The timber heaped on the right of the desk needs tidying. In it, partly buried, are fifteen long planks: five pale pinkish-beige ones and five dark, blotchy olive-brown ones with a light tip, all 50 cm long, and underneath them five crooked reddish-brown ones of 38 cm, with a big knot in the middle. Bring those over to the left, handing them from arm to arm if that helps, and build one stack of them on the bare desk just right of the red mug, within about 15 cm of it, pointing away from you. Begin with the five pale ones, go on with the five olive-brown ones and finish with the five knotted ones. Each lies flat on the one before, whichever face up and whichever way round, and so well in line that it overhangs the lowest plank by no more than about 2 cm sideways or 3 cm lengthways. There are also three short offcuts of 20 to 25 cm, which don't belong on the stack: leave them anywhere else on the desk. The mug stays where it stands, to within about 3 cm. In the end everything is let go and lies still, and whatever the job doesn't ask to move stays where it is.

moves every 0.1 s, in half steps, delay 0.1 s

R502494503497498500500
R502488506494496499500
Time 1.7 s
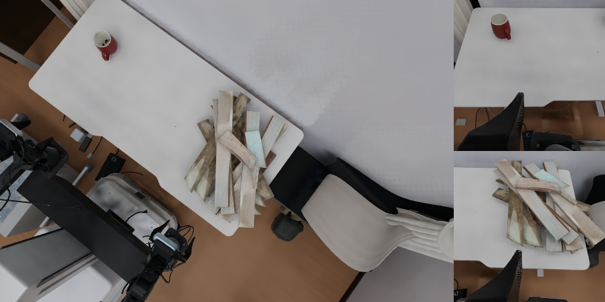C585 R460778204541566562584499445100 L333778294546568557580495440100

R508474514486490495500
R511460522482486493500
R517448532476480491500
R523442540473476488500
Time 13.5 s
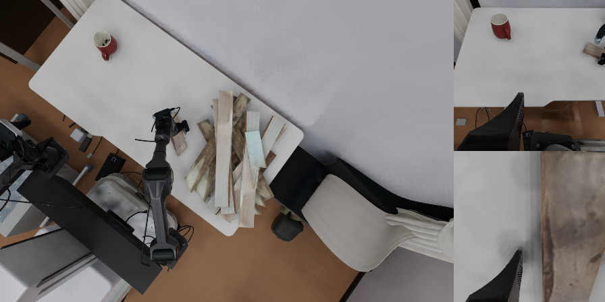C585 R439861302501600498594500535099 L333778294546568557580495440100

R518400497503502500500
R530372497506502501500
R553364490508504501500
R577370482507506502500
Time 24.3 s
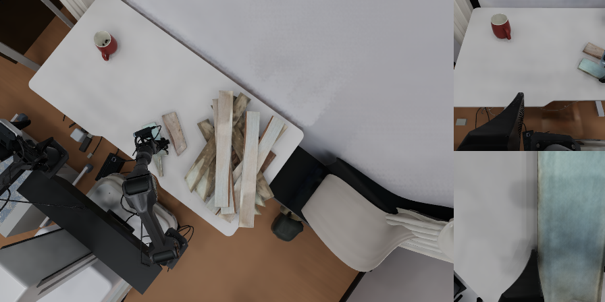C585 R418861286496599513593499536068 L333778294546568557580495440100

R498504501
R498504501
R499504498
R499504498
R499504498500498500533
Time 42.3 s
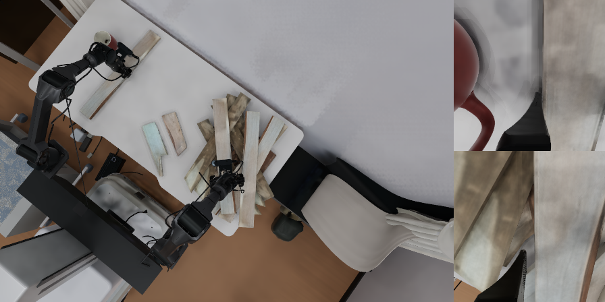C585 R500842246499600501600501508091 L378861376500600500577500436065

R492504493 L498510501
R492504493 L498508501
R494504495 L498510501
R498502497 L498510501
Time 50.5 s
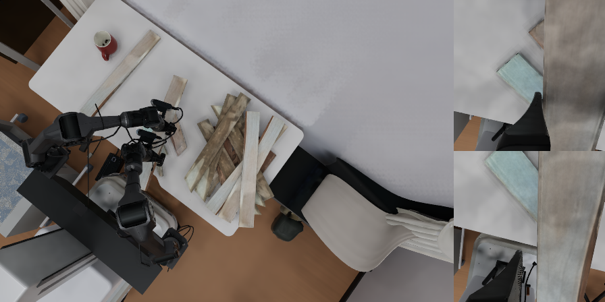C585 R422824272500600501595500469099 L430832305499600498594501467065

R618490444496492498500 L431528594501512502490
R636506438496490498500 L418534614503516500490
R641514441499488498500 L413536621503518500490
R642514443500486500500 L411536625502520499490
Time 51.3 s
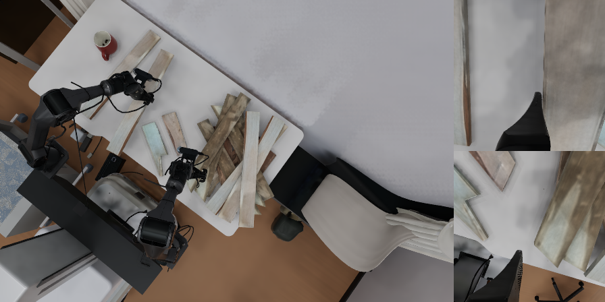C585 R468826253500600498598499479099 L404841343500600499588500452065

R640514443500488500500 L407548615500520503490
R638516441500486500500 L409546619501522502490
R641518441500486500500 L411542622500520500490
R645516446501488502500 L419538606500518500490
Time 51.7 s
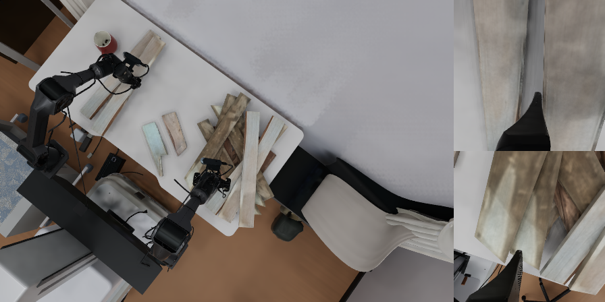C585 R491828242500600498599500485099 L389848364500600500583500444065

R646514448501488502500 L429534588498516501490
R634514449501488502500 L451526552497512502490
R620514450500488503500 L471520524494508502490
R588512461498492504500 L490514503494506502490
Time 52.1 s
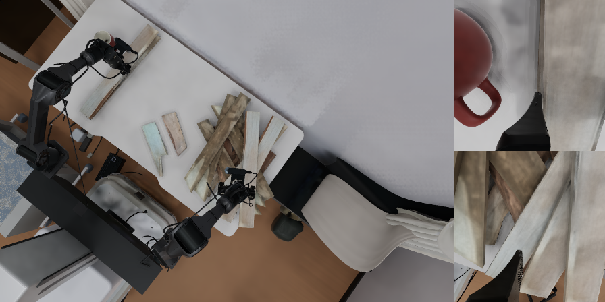C585 R515830235501600500600499491099 L379852378500600502579501439065

R561508472498494504500 L495510494494502502490
R529506486499496506500 L497508490
R508504494 L499508488
R499504498 L500508490
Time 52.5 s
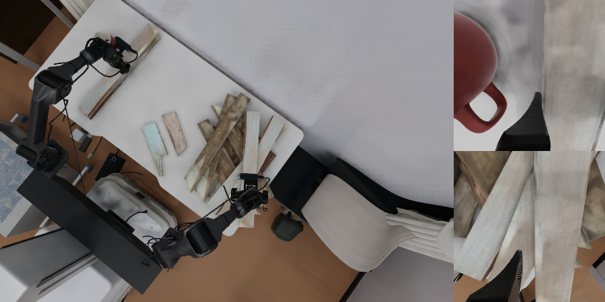C585 R523831231501600499600499494099 L379852378500600502578501438065

R496504501 L500508490
R496504501 L498506491
R496502501 L500504493
L500502497
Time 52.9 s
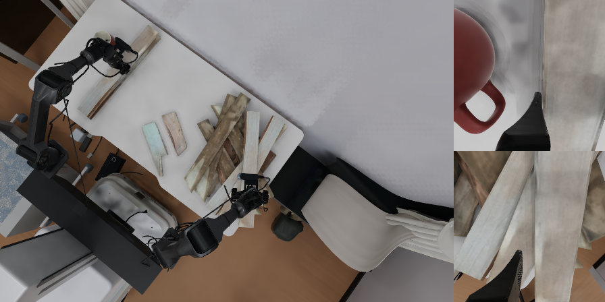C585 R523831231500600499600500494099 L378853377499600500578501438065

hold
hold
hold
hold
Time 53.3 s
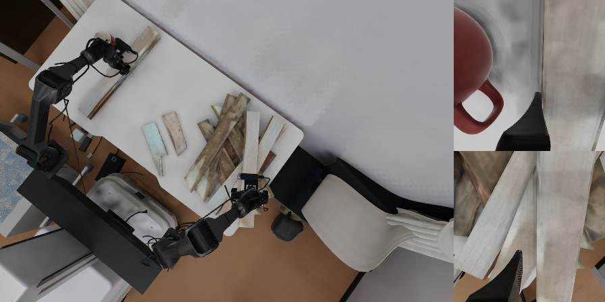C585 R523831231499600499600501493099 L378853377499600499578500438065

hold
R502518499500500500492 L498514501
R503534500500500500492 L498526504
R503530500502500499495 L500526503
R504530502 L500522503
R504528502 L502516506503498498490
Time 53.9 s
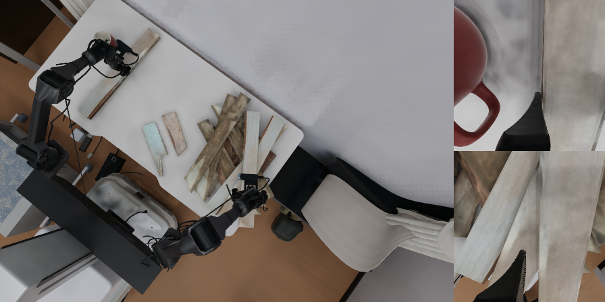C585 R523835231498600499600502493092 L378857376498600497578500438065

R503532500 L503514508
R499530498 L503512508
R499526498 L502512506
R499522498 L501512504
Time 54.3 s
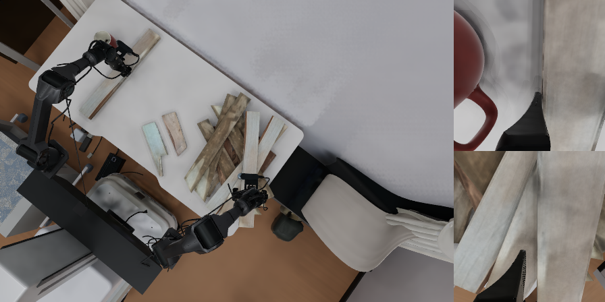C585 R523840231498600499600502493092 L378858376499600499578500438065

R499522498 L500510503
R498522497 L500510503
R496518498 L500508503
R496512498 L500508503
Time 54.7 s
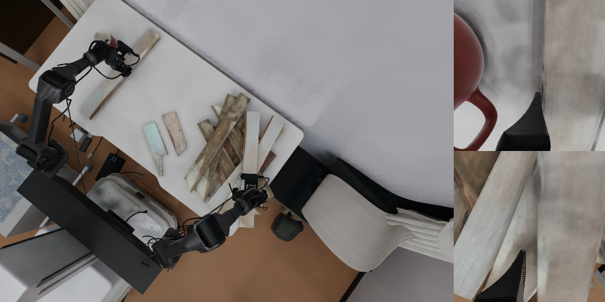C585 R523842231498600499600502493092 L378859376499600499578500438065

R496508498 L498508501
R497506500 L498508501
R497506500 L498508501
R497504500 L498508501
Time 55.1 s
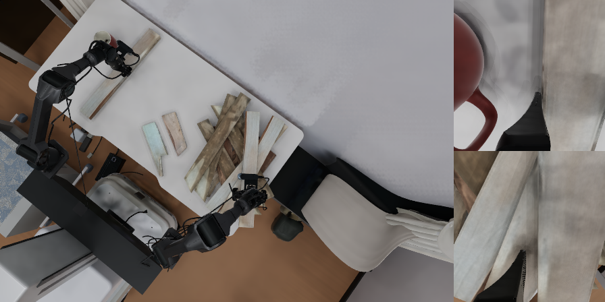C585 R523843231498600500600502493092 L378859377499600499578500438065

L498506501
L498506501
L498506501
L498506501
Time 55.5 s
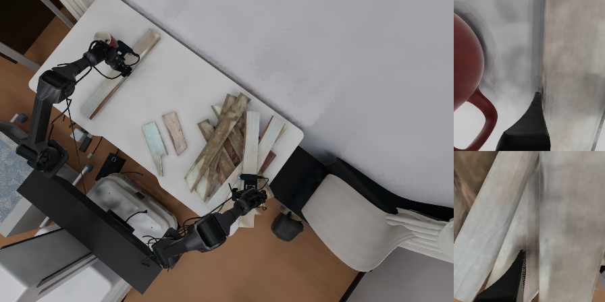C585 R523843231499600500600501493092 L378859377499600499578500438065

R500500500500500500460 L498506501500500500530
R500500500500500500460 L500506500500500500530
R500500500500500500460 L500504500500500500525
R500500500500500500460 L500496497498500501505
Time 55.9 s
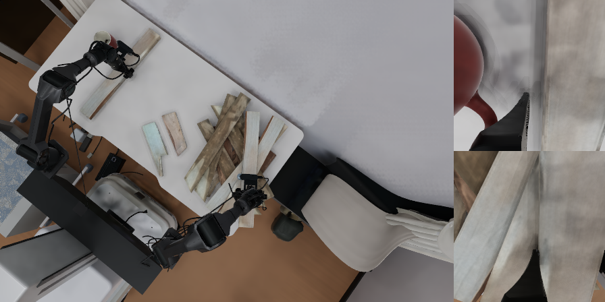C585 R523843231499600500600501493065 L378861377500600500579500438093

R500500500500500500460 L500492497
R500500500500500500460 L500492497
L502492499
L502484499
L502478499
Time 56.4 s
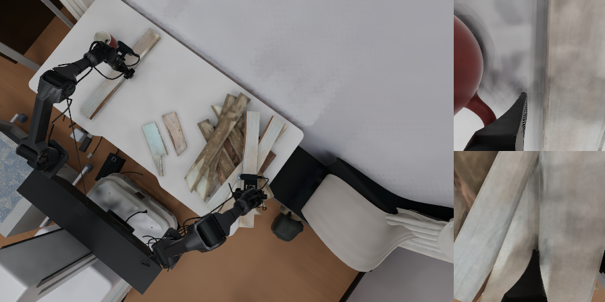C585 R523843231499600500600501493065 L378861377500600500579500438093

L505458494
R500498500 L511442484
R500482500 L522436463500494500500
R499466498 L536438445497494500500
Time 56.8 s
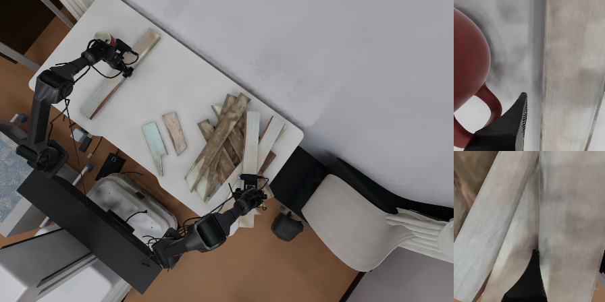C585 R523843231499600500600501493065 L379853376500600500579500439093

R484448505 L549452426497492500500
R472430513500502497490 L556462415498490501500
R442438526500506497490 L560468410498488501500
R414450539500508497490 L564470412500488500500
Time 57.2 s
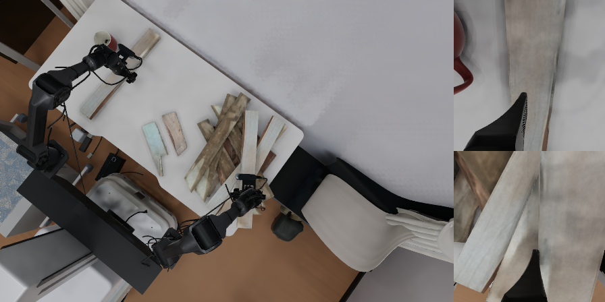C585 R518836232499600500600501492065 L387846363499600498582500443093

R386470548499508498490 L562468416500490500500
R374480555500510497490 L560468417502490499500
R373486561502512496490 L559468418502490499500
R374486565505512494490 L559468418500488500500
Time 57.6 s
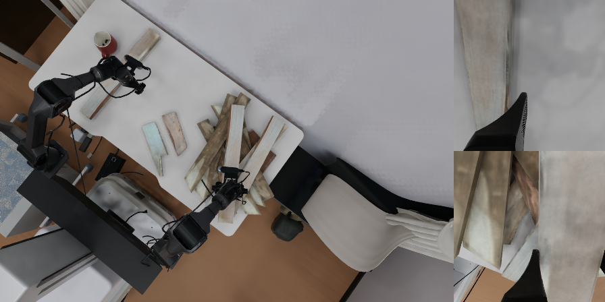C585 R496834239496600496599503488065 L397841349499600498586500448093

R374486565506512495490 L559468418500488500500
R372486566506512495490 L557468417500488500500
R372486566506514495490 L555468414500490503500
R370486567506514495490 L554468412500490503500
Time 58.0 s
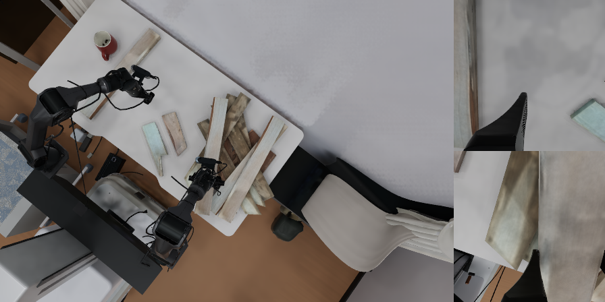C585 R473833248497600496598502483065 L408836337500600499589499454093

R370486567506514495490 L554468412500490503500
R369486569508512497490 L556464415500488500500
R368484571508512497490 L559462418500488500500
R368486571506512498490 L559462418500488500500
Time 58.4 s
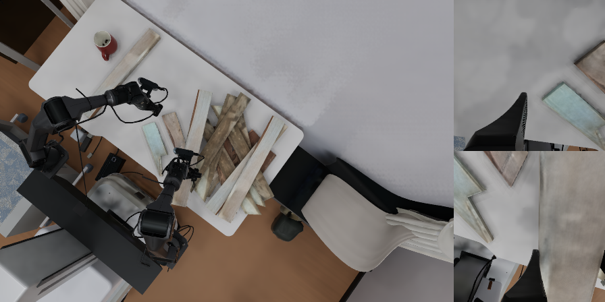C585 R451833258499600498597500477065 L417832323500600498591500459093

R366486568504514499490 L557462417500488500500
R366488565503514500490 L556466415498490501500
R382488559503512500490 L548480424500490503500
R398486551502510499490 L540492433498492504500
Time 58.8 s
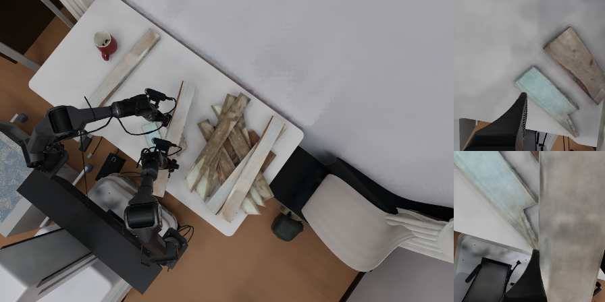C585 R429833267499600498596500472065 L428825310501600499593498464093

R432486539503508498490 L524514455498492504500
R459486528503506498490 L511528472498496504500
R484488519 L502538486
R496488515 L502542493
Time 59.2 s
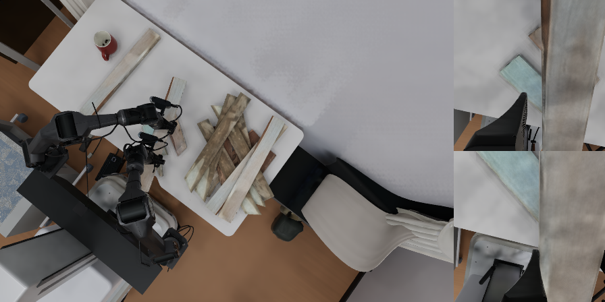C585 R419833270500600498595499468065 L431828304499600498594500467093

R501488514 L504534495
R502488513 L504528495
R501488514 L501520494
R501488512 L499514496
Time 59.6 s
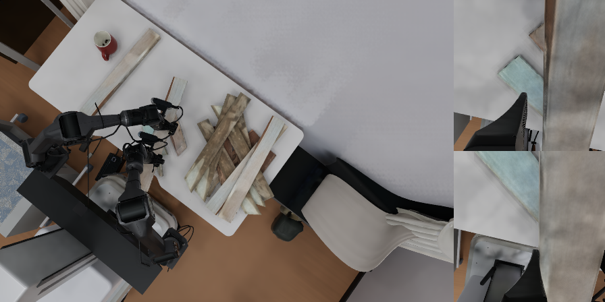C585 R420833271500600498595499468065 L431831304499600498594500467093

R500492507 L498512494
R501494504 L498512494
R500494503 L498510494
R500496503 L498510494
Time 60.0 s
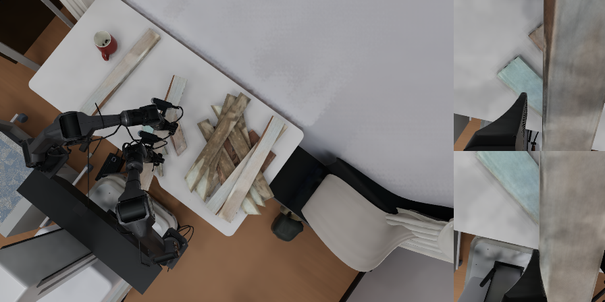C585 R420832272501600499595499468065 L431832304499600498594500467093

R498496501 L498508494
L499506496
hold
hold
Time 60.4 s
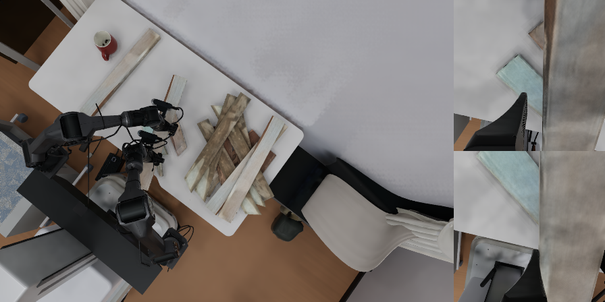C585 R420832272501600499595499468065 L431833304499600498594501467093

hold
hold
L500500500500500500460
L498500501500500500460
L500500500500500500460
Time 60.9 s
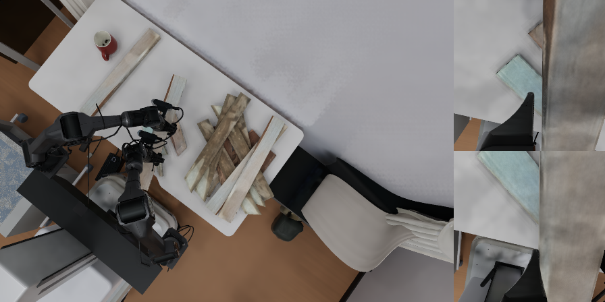C585 R420832272501600499595499468065 L431833304498600498594501467065

L501500502500500500460
L500500500500500500460
L500500500500500500460
hold
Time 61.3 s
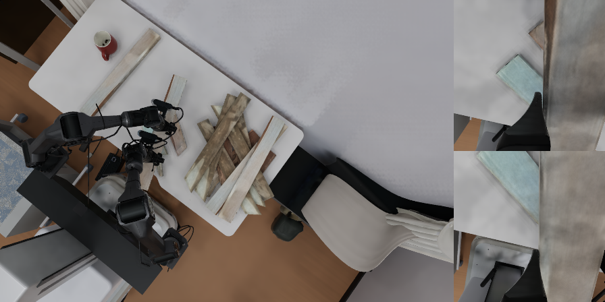C585 R420832272501600499595499468065 L431833304498600498594501467065

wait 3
R500500500500498500535
R500500500500498500535
R502500499500500500530
R502504499498500501510 L501494502
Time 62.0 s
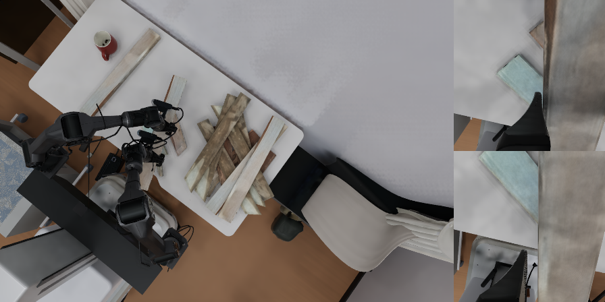C585 R419831272501600500595499468098 L430834303498600497594501467065

R503506498 L504492502
R502506496 L504492502
R500506497 L504492502
R502494496 L502494503
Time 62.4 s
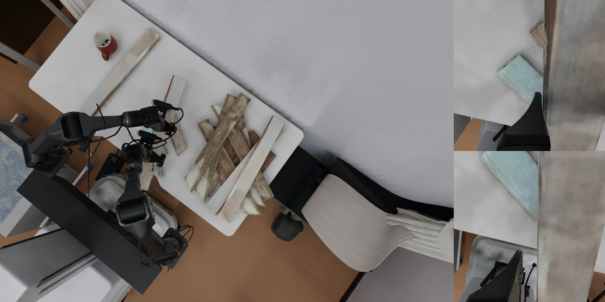C585 R419831272501600500595499469099 L430834303498600497594501467065

R504482495 L502494503
R522470489 L495498516
R541458482499504498500 L483500530502502499490
R578470467497506500500 L459510558502508499490
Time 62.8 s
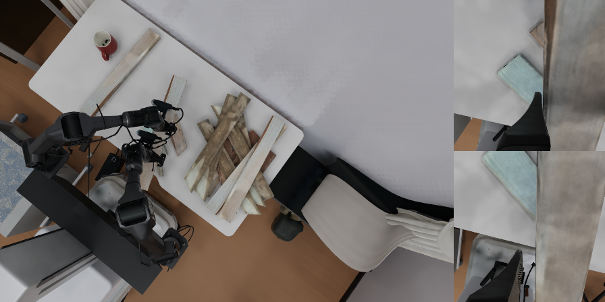C585 R422827272500600501595500469099 L430834304498600497594501467065

R604486452496508498500 L441518584503512500490
R626504441496508498500 L426524608503514500490
R634512442497508500500 L417526620503516500490
R636516445500506500500 L413526623503518500490
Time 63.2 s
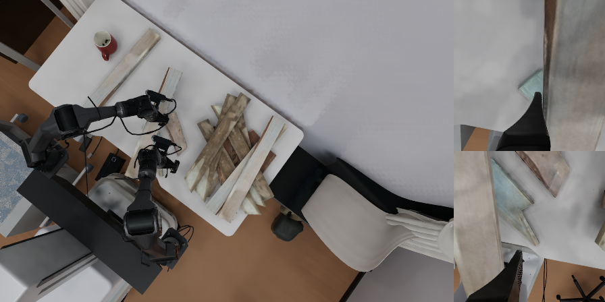C585 R440825263501600498593498464099 L419837318498600497592501462065

R636518448503506500500 L411526625503520500490
R635518446503506500500 L413526623503522500490
R635516446503506500500 L411526622503522500490
R635516446502506499500 L410530620502522503490
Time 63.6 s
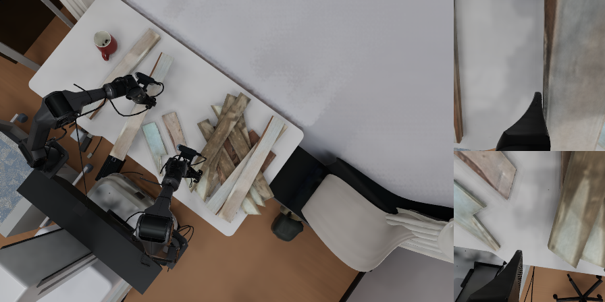C585 R463828254500600498592499460099 L406840339499600498589499454065

R635516446502506499500 L406536618501520504490
R634516445502506499500 L406538618501520504490
R634520442500506500500 L407534620502520503490
R632522443500506500500 L412532616502520503490
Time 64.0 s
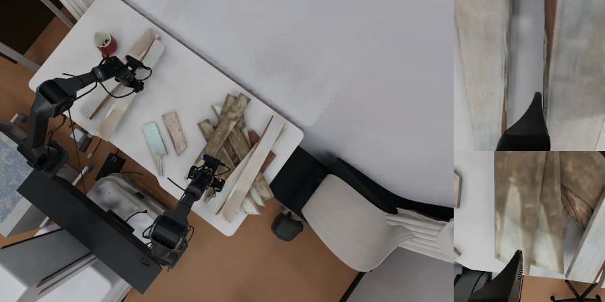C585 R485830245500600498590499456099 L392845358499600498585499447065

R636520448502506499500 L413532611500520503490
R628518454502506499500 L428528587500518503490
R619516458 L438524564496514505490
R588512467500504500500 L460516533496510505490
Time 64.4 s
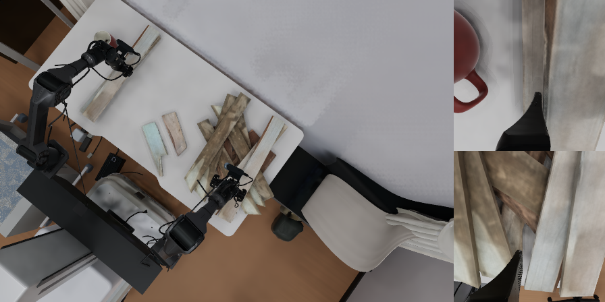C585 R507833238501600499588498453099 L380849376500600500580500440065

R561510474 L478512511496508505490
R528508484 L487508500495506504490
R510506493 L490508497497504502490
R499504496 L490508497
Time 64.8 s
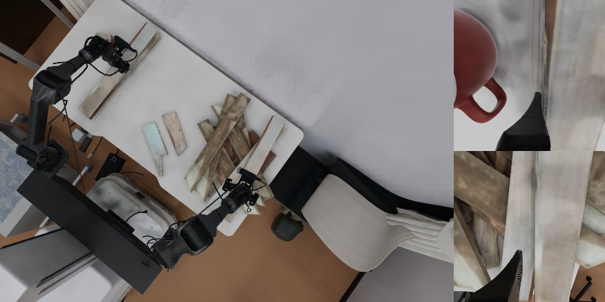C585 R514834235502600500588498453099 L379849378500600500579500438065

R498504497 L494508495
R498504497 L494508495
R498504497 L494508495
L494506495
L495506496
